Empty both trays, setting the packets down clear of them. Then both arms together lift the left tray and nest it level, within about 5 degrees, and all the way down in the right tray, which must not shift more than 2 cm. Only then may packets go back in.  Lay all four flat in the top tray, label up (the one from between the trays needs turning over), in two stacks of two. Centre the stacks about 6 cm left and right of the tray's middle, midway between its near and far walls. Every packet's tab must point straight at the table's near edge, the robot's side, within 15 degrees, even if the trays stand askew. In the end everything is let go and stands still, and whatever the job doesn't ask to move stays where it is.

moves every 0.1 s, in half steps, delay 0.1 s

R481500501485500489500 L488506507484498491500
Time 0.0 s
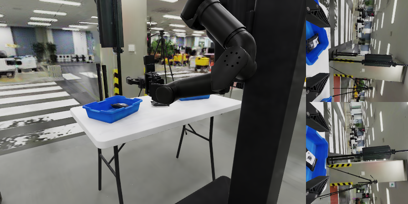C515 R609540603440490579579508561103e665515477 L480532502461495592592494539104e569508396

R464500501472500476500 L475512514468494484500
R442484498461496465500e588460518 L465502522454494481500e416468435
R429484499450496457500e594478574 L459506526443494474500e364484446
R414478492444494453500e544524635 L463500533439498474500
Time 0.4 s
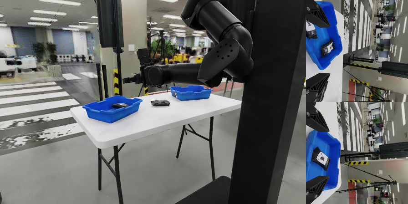C515 R603543605442520579581508557103e672512479 L473537504457526586588491547104e560506391

R409478491440494448500e442580699 L455502534436494471500e313582598
R403472492434492439500e344596785 L447500535429494469500e281614713
R396466490427490431500e339544868 L441496535420494468500e211542715
R394450484431478425500e399460897 L442490533419500471500e183448664
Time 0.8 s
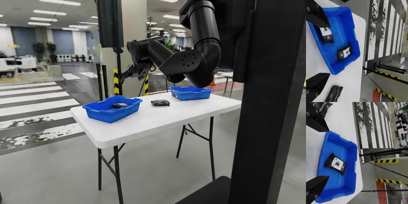C515 R592546606452555568586514549103e671518501 L467543509461560570582488556104e533513400

R398438478432464416500e453362926 L438484523410508472500e171362630
R439426486450462423500e467356863 L439468502423510484500e234362600
R498436501465470423500e477360786 L430466473436504494500e306376569
R542450516477480432500e486378708 L432468461453500500500e377406542
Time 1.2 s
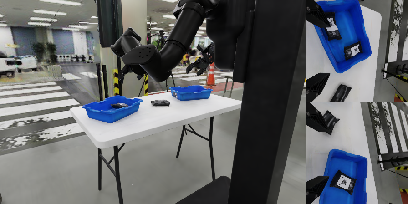C515 R571545601454575548583518553103e665517534 L466545518473581552582491556104e503509415

R557460528487490449500e493406635 L451478471477498502500e443448519
R540474528496496474500e497444567 L485496493
R510490515502500493500
hold
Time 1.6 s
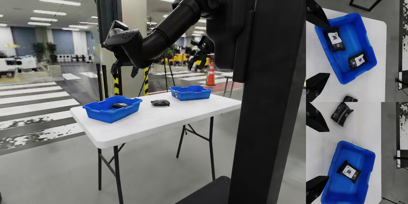C515 R577539604472588539582501558103e663503557 L459541513473588540582500557104e490499419

hold
hold
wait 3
R504524526497514499500 L495520527502492495500
R506548551496526500500 L491542555505482490500
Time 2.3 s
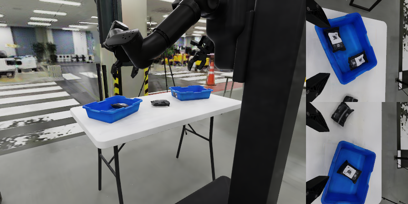C515 R578540605473588539583501556103e662504557 L458542514473588540581499558104e490500421

R508574574493540498492e483502506 L491566589510474481485e504528562
R511588592491550499492e473498514 L487578607513470478485e510532577
R515596597492552495493 L486586610511468477487
R512596594490552497500 L489586613512468474493
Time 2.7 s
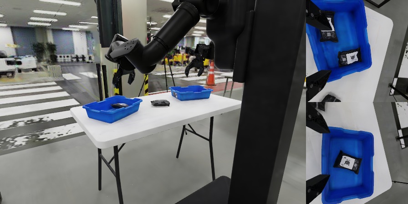C515 R580555622487590542596501528098e657505558 L455557532476588541567485572091e492506434

R505584581491544499500 L489572600511472479500
R508570572491538499500 L489560583509476484500
R501536538496520500500 L492532548505488492500
R500508511 L499508515
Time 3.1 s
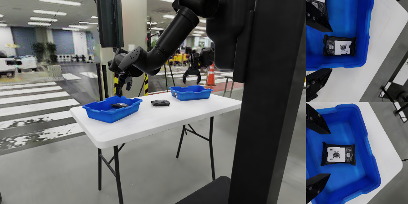C515 R582571637500592539600501498095e644506561 L453571550480588543550471582088e496511450

L496498500
L496498500
L496498500
L496498500
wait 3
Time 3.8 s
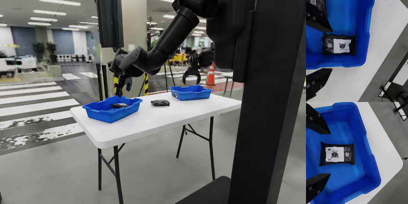C515 R582571638500592539600501497095e642505561 L453571551480588543550471582088e496510452

hold
R500532511 L492540512
R500562522 L481580524
R505586524 L488592524497502497500
R504590528 L489580523
R505580526499500498495 L480566514491502504500
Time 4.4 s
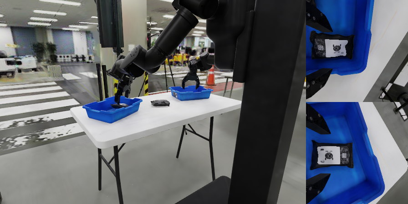C515 R581584643499592539600502498095e638504563 L449586555481588544550471581088e496508459

R505566524499500498495 L477562500484502508500
R505534513499502498460 L476540488468500518500
R505506502499502498460 L479524472455500528500
R501496502500500500460 L498500490474502516482
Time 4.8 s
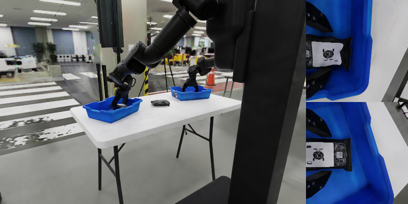C515 R582595646500592539600501498076e630501565 L443597552471592527552492585088e496504470

R500496500498500501460 L508490499494500502482
R502494499498500501460 L507490497499500498460
R503492501500502500460 L506492498500500500460
R503448501500502500460 L504492499500500500460
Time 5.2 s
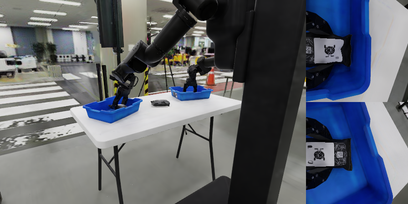C515 R582594646500592538600501498065e631501565 L443595552467592520553500585067e497503473

R502408499 L504492499499500498460
R498430507 L502448499499500498460
R498480505 L501406504502500499460
R502504495 L496432508
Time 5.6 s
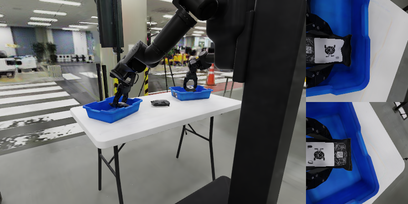C515 R582581647500592539600501497065e635501565 L444588551467593519553501585065e496504471

R501502497 L500480504
L506504498
hold
hold
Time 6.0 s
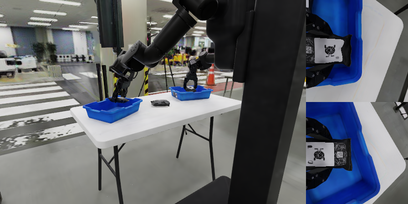C515 R582582647500592538600501497065e636501565 L443582552467592521553500585065e495504468

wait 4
R500476500 L502468499
R500450500 L504436499
R504436488503506501490 L531426503503504501490
R510436471503512501490 L562436500501508502490
R518460444501522502490 L604468499502512499490
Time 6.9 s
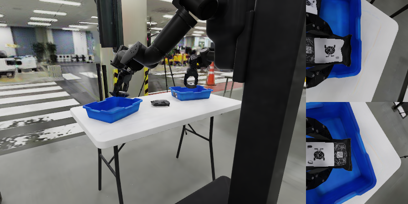C515 R583572644502592538600500494066e639503564 L448571551467592520554501584065e496506466

R523478430501530502490 L629488501502514499490
R523496408500532500490 L642504496502516499490
R525502401500534500490 L640502497502516499490
R528504398500534500490 L641502494502514499490
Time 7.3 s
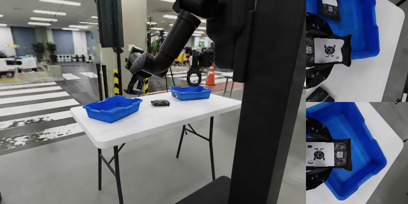C515 R587567629509592537596502471066e647509556 L473568550469592524562501579066e505515460

R545508391500538496490e588382580 L642500498502514499490
R552512376498542494490e545378581 L644506497502516499490e450478459
R560514369498546494490e508382578 L632512489497518503490
R564520375500546494490e479408563 L638522493498518501490
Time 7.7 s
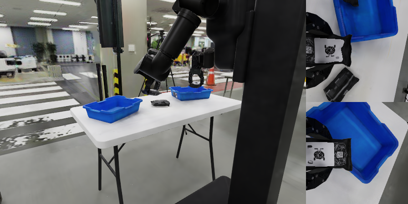C515 R589567612516593534587503450066e659495566 L501569549473592527568499573066e506517453

R566526381500546494490e458436548 L634528492501516502490
R559542395502540493490e450480525 L636538492501516502490
R539550411502532495490 L640542492500516500490
R523564430499522498490 L636544494499516498490
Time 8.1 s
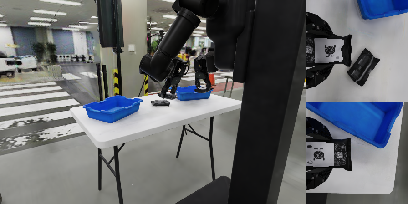C515 R599573591527592527568502427066e652486573 L528575548474592530576500565066e508519454

R516574447499518498490 L629548492499514498490
R516576462499514498490e474542478 L600560492499510498490
R510572475500510500490e481538477 L574570493499508498490
R507552491 L532564494
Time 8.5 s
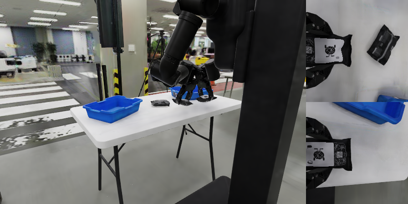C515 R602588581530592523559501419066e647495570 L551586548478592532581499558066e519523457

R505538496 L515554494
R501516502500500500525 L499528498498498501525
R501504502500500500525 L504506499498500501525
R501498504500500500522 L503496503502500499521e492496507
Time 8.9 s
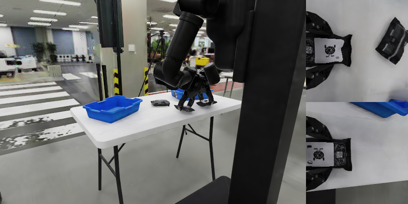C515 R602594580531592523558501418074e646499567 L553594547478592531582500558074e522524457

R501500502500500500510 L501498504502500499509e489496506
hold
hold
hold
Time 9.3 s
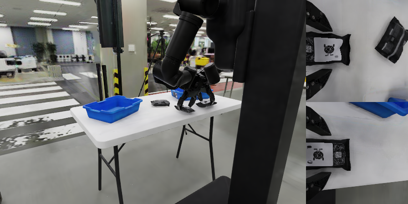C515 R602594580531592523558501418090e646498567 L554594547478592532582500557090e521524457

hold
R498466501 L499470498
R498432501500498500500 L499438498
R474426510503478501500 L473424497499510498500
R455436511502458499500 L445426489499518496500
R434464508502440499500e478446532 L402446479499524498500
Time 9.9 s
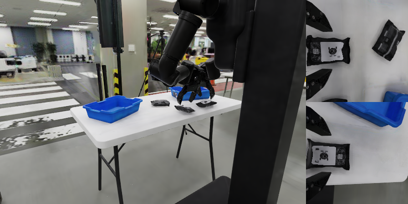C515 R599583580529592525566500425090e645491572 L551583545481593531585499553090e515521456

R423486510503430501500e480452527 L389464471498532494500
R419494507500426500500 L372476467494534496500
R422494508500426500500 L369474470497532497500
R421494511502426499507 L370476467497532497500
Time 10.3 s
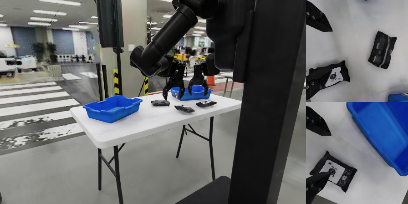C515 R583580581512593536594501467090e642482577 L530577538494595531595496532090e495509449

R421496512502426499507 L369478464494534496500
R420494515502426499512 L369480464494534496500
R421494517503428501509 L363480466495532498500
R419494518504428500506 L369484464494532496500
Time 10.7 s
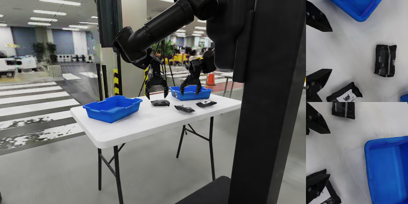C515 R566580581490593536597501523099e639474580 L505574530507596527599491505090e481494444

R421494517504428499500 L371486465494532496500
R419492518504428500500e459470505 L369492459492536495500e463418488
R418492520504428500500e453474500 L358494451492540495500e468416489
R418496516502428499500 L344492443490546495500e474426488
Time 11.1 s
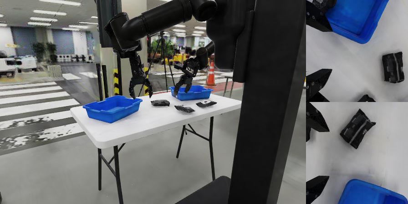C515 R549580581472593526571501571103e630466582 L484572525516596522598487485090e475483442

R415492519503428501500 L336494433487548494500e482444496
R420494521504428500500 L331494427486550492500e488462507
R422496519504428500500 L332498422485550493500e494482524
R429496516504438499500 L354500431486538497500
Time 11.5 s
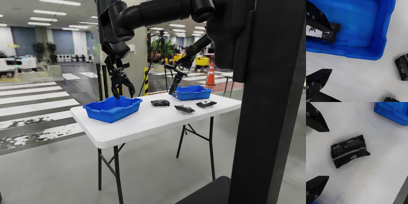C515 R532579582462592506522503597103e616461580 L458571517527595512588480457090e473474443

R441496518506448498500e441510475 L390502456491524499500
R469498514504472500500e474512488 L448500485497512499500
R491500505 L479500495
R503504501
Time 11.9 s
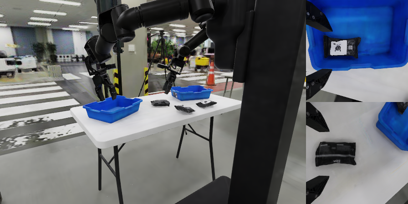C515 R522578584461592497493500600103e605461576 L440571509530595502580477445090e473475449

hold
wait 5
R489524498 L510536503
R479548495500502500500 L517574504
R476566492 L523586500
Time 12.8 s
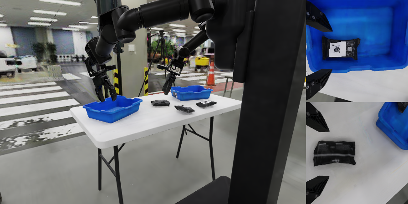C515 R521581584461592497493500600103e603464574 L440576510529596503580478444090e474477451

R474572493499502498500 L518578496
R477564496499502498487 L527550486495500493500
R482554498500502500487e481564462 L538528475491500486500
R493528503502502499460e499542481 L524524489496500495500
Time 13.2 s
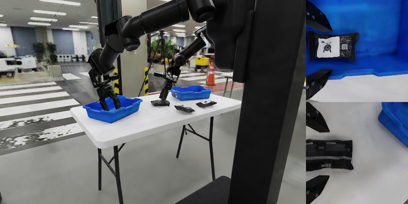C515 R515594583462592497494501600099e596475567 L446588509532595501579473445090e477484456

R498506494498502501460 L508532505502500506500
R496494500499500503460 L504534511505500509500
R501496502500500500460 L505534513505500509500
R501492502502500499460 L489528517517500523500
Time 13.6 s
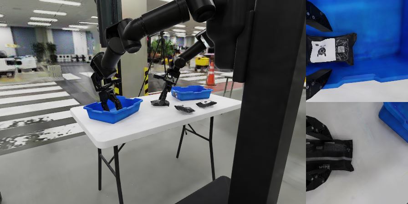C515 R515596583461592497494501600069e597479566 L447594510529596503580477444090e478486455

R500488500500500500460 L472522523528500541500
R498446501500500500460 L484502504515500524480
R499404503 L507490497503502503480e498500473
R489424504e528466530 L500486500502500499460e501502485
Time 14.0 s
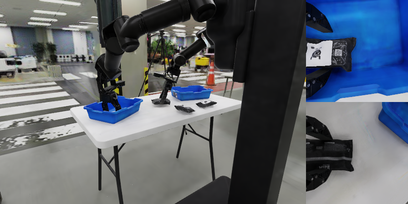C515 R516590583463593497495501600069e598476568 L444597513511598515582499443081e476485447

R491470504e519502510 L498490494500498500460
R499500492 L498492494498500501460
R498500494 L499492496498500501460
L497448497500498500460
